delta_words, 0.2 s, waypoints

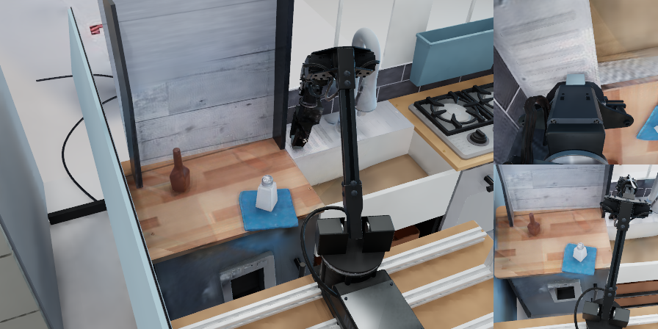R 110 733 910, -18 98 -3, 15 -1 -99, 23. Camera 896, 0 67 75, 100 0 0

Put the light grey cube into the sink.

R right 1 up 1 near 1 tipaway 0 close 23
